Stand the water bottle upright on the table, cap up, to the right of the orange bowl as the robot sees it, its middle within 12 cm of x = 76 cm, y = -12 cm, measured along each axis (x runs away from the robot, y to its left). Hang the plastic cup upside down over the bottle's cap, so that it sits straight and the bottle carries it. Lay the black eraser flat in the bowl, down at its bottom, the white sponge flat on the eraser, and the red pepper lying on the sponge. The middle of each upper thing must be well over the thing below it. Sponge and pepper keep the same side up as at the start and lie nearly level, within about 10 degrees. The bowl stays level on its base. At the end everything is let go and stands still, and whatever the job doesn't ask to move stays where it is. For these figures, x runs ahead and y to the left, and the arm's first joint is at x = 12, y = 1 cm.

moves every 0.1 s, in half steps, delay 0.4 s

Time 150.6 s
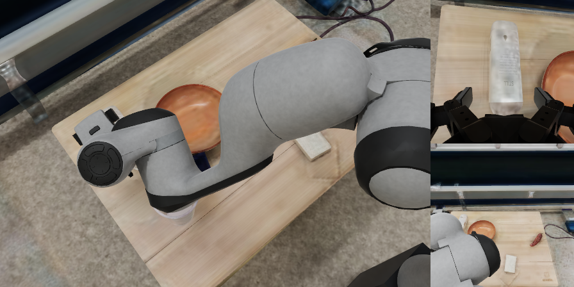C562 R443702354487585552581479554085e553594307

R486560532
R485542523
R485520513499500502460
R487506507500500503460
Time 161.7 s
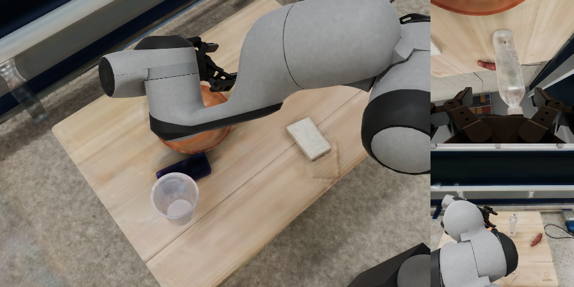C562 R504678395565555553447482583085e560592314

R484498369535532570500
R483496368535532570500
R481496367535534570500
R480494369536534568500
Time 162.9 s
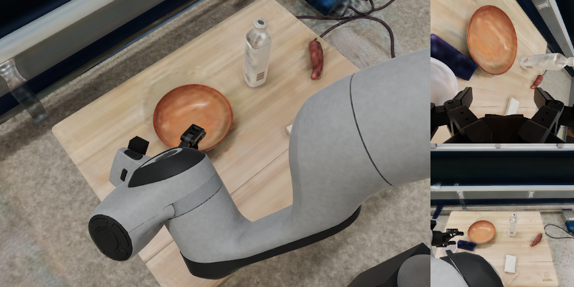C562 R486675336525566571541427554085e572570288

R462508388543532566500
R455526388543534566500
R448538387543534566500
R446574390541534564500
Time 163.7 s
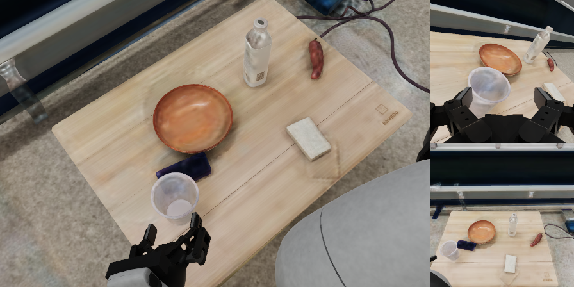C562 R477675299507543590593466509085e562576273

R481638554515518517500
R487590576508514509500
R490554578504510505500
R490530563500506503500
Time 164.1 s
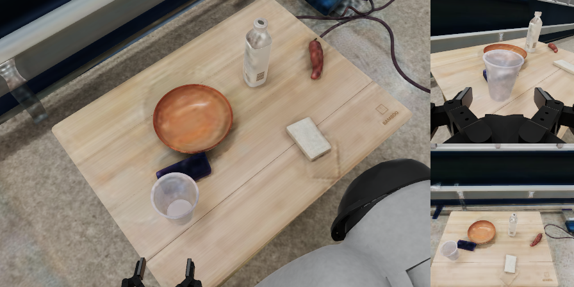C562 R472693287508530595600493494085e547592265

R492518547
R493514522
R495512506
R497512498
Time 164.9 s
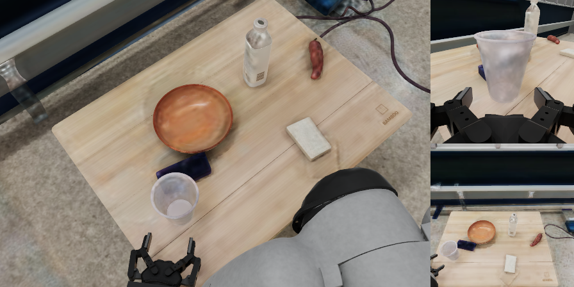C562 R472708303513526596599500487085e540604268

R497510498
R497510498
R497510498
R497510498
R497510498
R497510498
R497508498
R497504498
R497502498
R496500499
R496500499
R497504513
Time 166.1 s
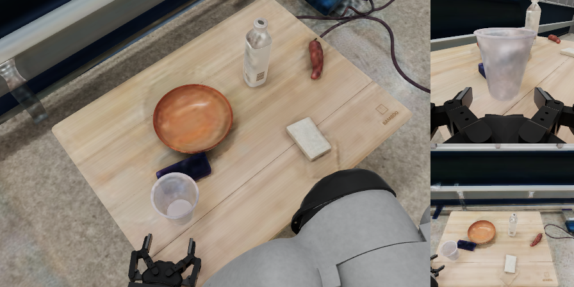C562 R472709303513526596599499487085e540605268

R501508526
R508518559
R513526588
R520528599
R524528597
R521520571
R516512548
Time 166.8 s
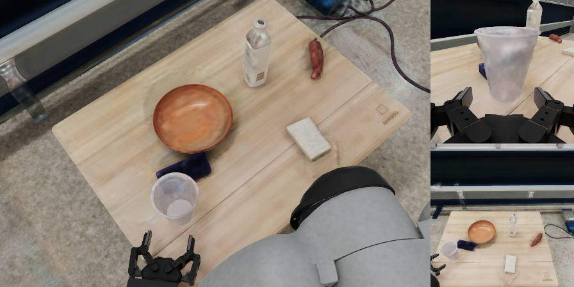C562 R471710306512526596599500487085e539605270

R511504521
R508500506
R507498500500498500460
R507496500500498500460
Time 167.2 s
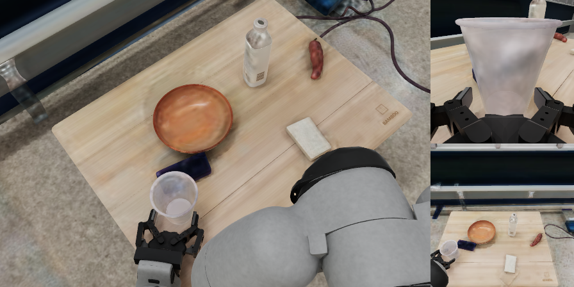C562 R473715320514526596599499486085e539605275

R507496500500498500460
R506494502500498500460
R507494500500498500460
R507494500500500500460
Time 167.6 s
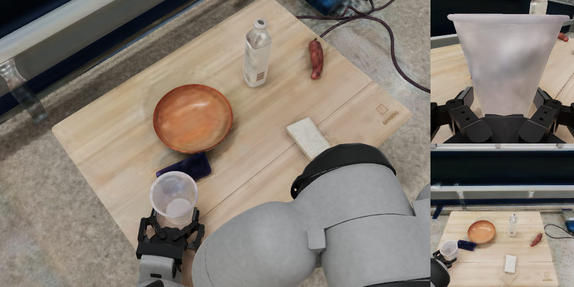C562 R474716322513526596599499486078e539606276

R507494500
R507494500
R507494500
R507494500
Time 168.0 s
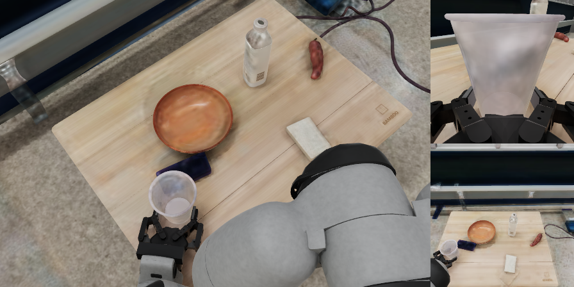C562 R474716322513526596599499487073e539605276

R507494500
R507494500
R504494501
R502496501
R500496500
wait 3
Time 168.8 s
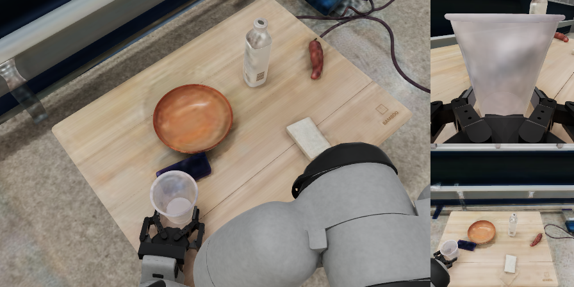C562 R475715322513526596599499487073e539605276

R500482500
R500466500
R503430500
R503398500
R509358504499496484490
R515328507499494469490
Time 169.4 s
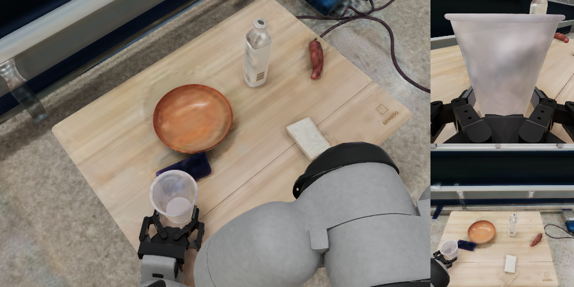C562 R474714322513526596599500487073e540604276

R527316518501490446490
R535318527503488427490
R542344537503486414490
R544368544503486407490
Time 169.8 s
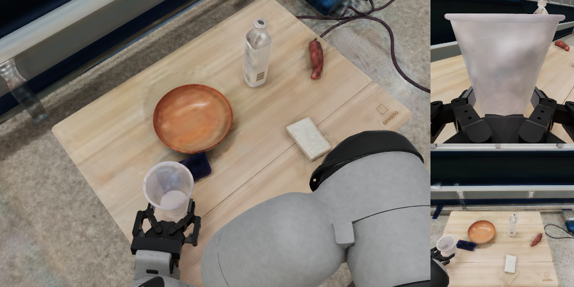C562 R472701323511525596599499489073e545595276

R544392554503486404490
R541402559504486402490
R539410568507486402490
R541412572507486402490
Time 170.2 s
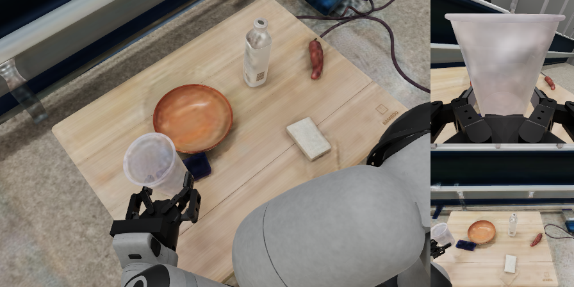C562 R475674326511520597594466496073e555582275

R543418578507488402490
R546422581507490402490
R547432584507492402490
R547438587507494402490
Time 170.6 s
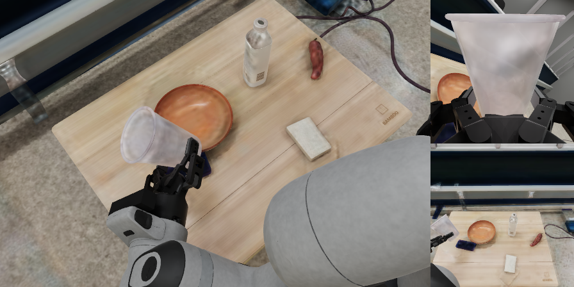C562 R480660335513514598568427501073e564574277

R546450591505494401490
R545456592504496402490
R545464595504498402490
R545468595504500402490
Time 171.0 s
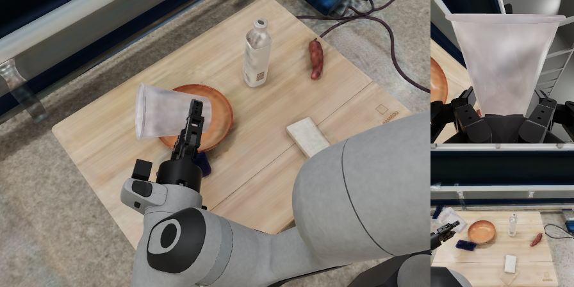C562 R487649347513505599526403501073e571570279

R545474595504502402490
R545478595504504402490
R543480596504506402490
R543482596504508402490
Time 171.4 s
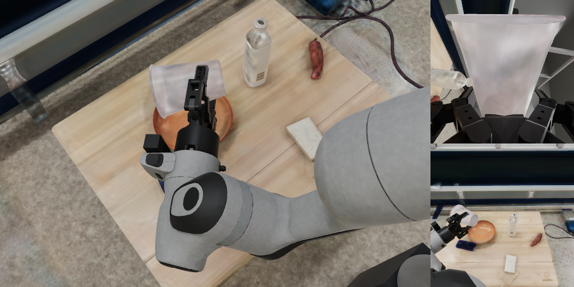C562 R495643362513496599478402499073e575567282

R541482597504510402490
R542480600504512402490
R548478612506514404490
R552478626506516404490
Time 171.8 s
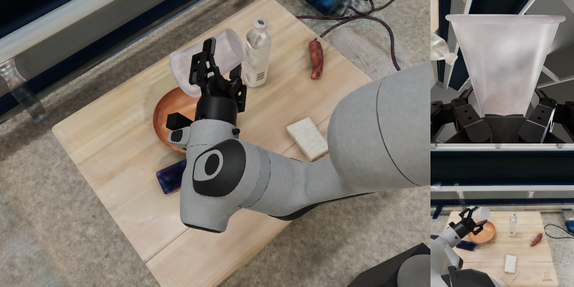C562 R503641376512488599435424499073e578566285

R557480637506514416490
R559482643505512428490
R552496633503508450490
R539506623503506467490
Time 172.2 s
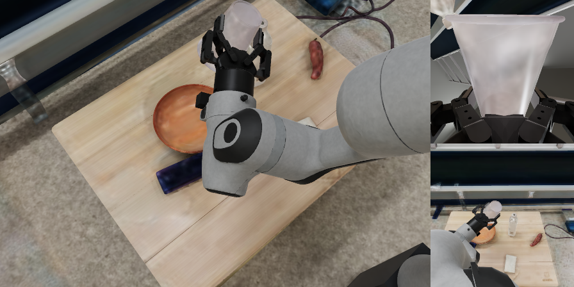C562 R512638392511481597407462504073e580566290

R518526595503504480490
R499546570505502486490
R483552545506500489490
R475552529505498494490
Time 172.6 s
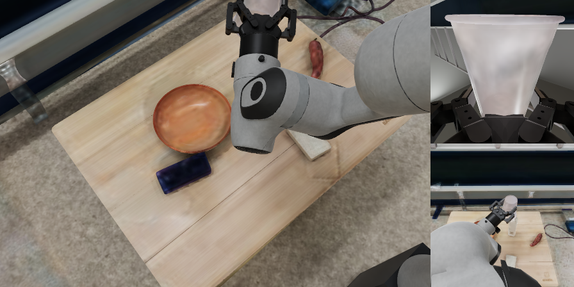C562 R524636412511477597401493509073e582566295

R476532522505498496490
R478514519507498498490
R479500517507498498490
R482496517507498498490
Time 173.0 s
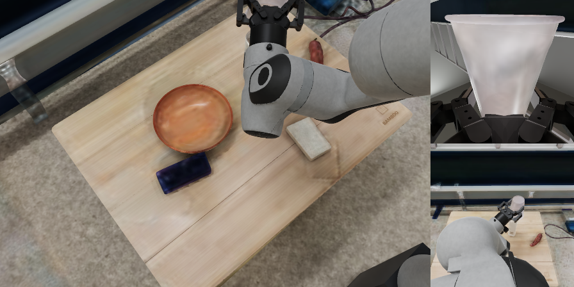C562 R529641420511477597401499511073e579569299

R483496515507498498490
R483496515507498498490
R483498515507498498490
R483498515507498498490
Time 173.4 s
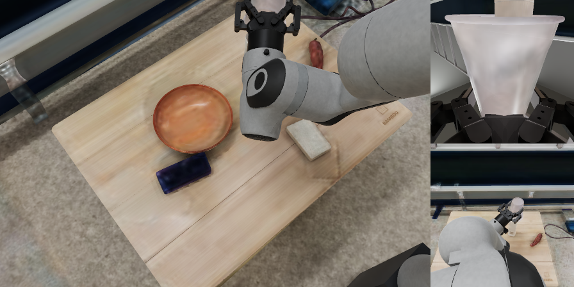C562 R528644421511477597401500511073e577571301

R485498513507498498490
R485498513507498498490
R485498513507498498490
R485498513507498498490
R486498515507498498490
R489498514507500498490
R491500511
R494500508
R494500505
R495498504
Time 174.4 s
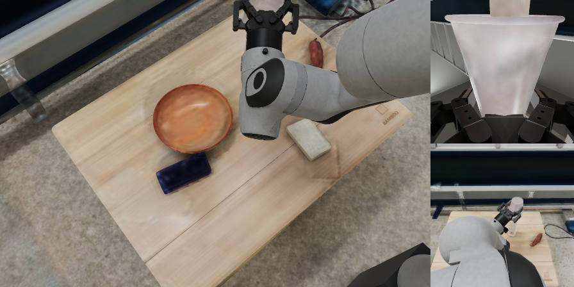C562 R527644422509476597400500510073e576571301

R495500504
R496500502
hold
hold
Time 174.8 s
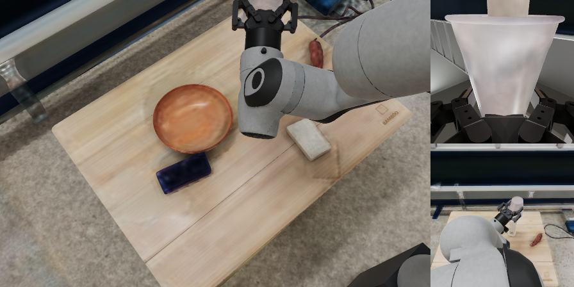C562 R526644422510475596400500510073e575572302

hold
R498510499
R496522495
R495552491
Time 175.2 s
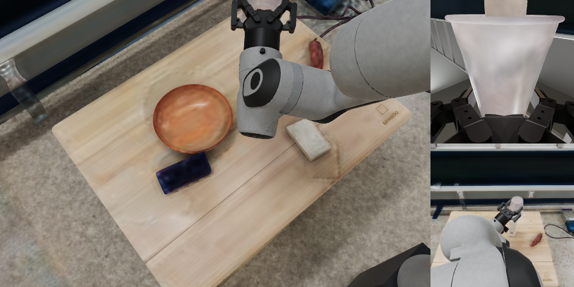C562 R526644423510474596401501510073e575572302

R493578487
R495598491
R498606493
R501600498
R503588502500506503490
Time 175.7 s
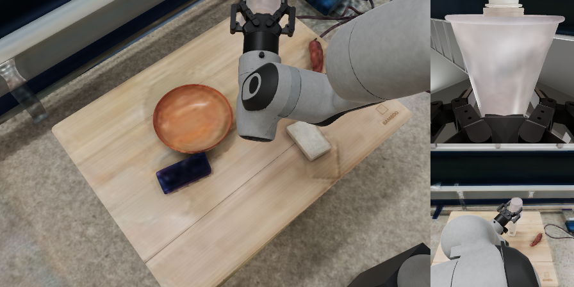C562 R525648422509474596400501509073e573574303

R504570505500506503490
R504556505500506503490
R505538504500508503490
R506526502500508503490
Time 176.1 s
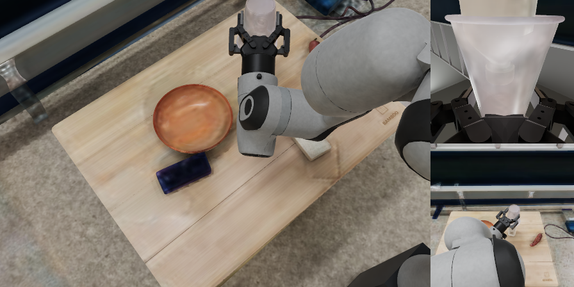C562 R524663420506474596400502507073e566581306

R507512500500508503490
R507504500500508503490
R508500499500508503514
R508498499499506504512
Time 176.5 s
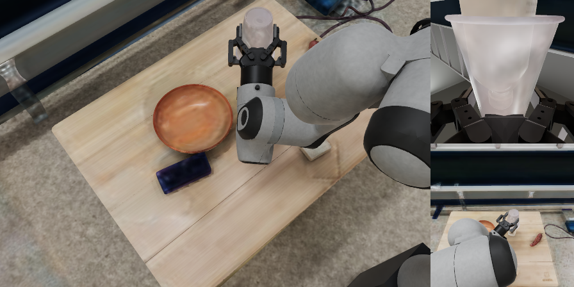C562 R524672421506474596400502507073e561587309

R508500499499506504512
R510500497499506502506
R508494486499506502500
R507488475499506502500
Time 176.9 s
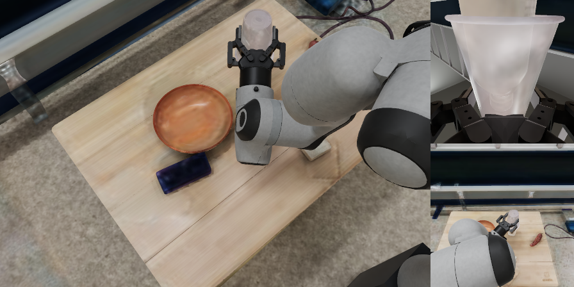C562 R524673421506474596400501507076e560588310

R505476451499506502500
R505464428499508502500
R503446394497506500500
R503430368497506500500
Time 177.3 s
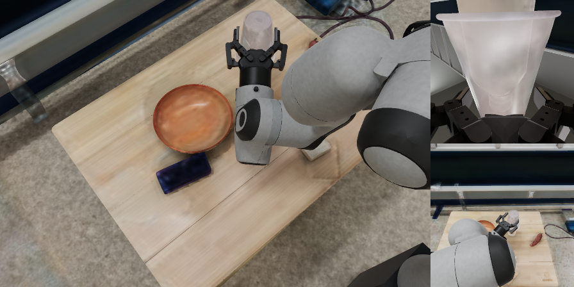C562 R523673421506474596400501507085e560588309

R497420339485510506500
R494418321473516512500
R480438326455522523500
R469458340440526532500
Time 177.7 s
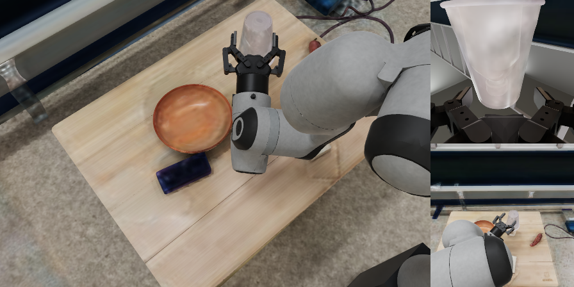C562 R521670413507472596400499507085e561585306

R457490372431528538500
R450514401427530542500
R440534424426530544500
R432548435426530544500
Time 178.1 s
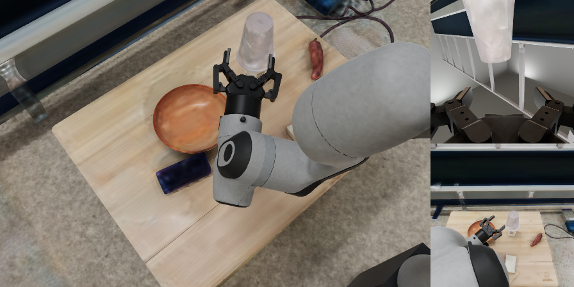C562 R516661389517485597402490515085e567575295

R423556439426530544500
R417556437428530545500
R412556435426528547500
R406558433426528547500
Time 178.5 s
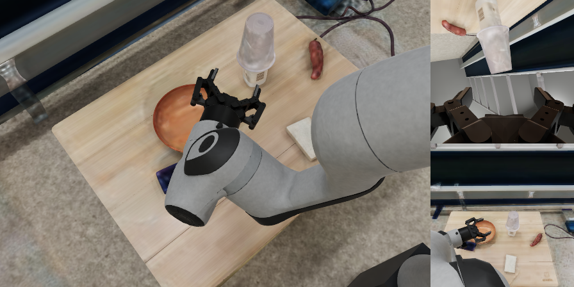C562 R508663373530524592409477535085e575568289

R403558433428528548500
R401556432428526548500
R400558433429526549500
R400558433429526549500
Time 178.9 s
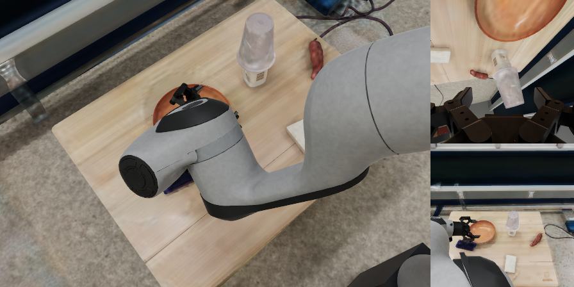C562 R498671363534561571424473559085e575569290

R398574432432526549500
R396588432434524550500
R408602442448518541500
R423612456461512531500
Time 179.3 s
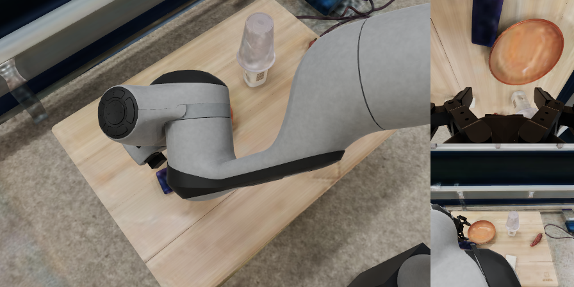C562 R486680353524589539441482579085e573571295

R443602469477506520500
R455590480486500515500
R464562488493498512500
R469540494496498509500
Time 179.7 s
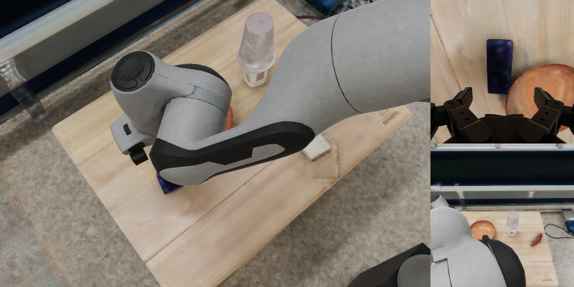C562 R475694344508599508456496590085e569576302

R471512498498498509500
R472496501498498509500
R473486502501498508500
R476484502501498508500
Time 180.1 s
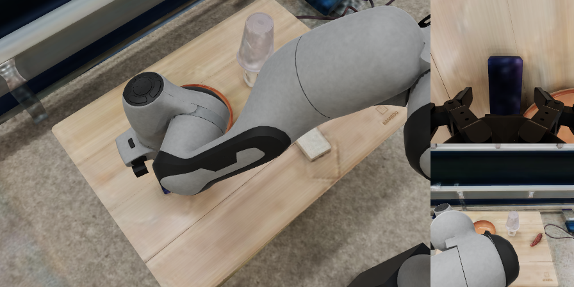C562 R472710341504600501458501591085e564583307

R478486499500498507500
R480488500500498507500
R481488498500498507500
R481488498500498507500
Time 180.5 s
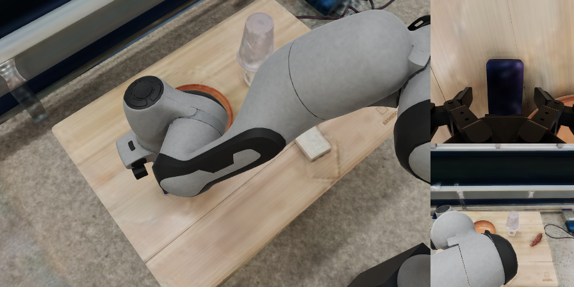C562 R471712341504600500458501591085e563584308

R481488498500498507500
R481488498500498507500
R481488498500498507500
R482490497500498507500
R488492496
R492494497
R497496498
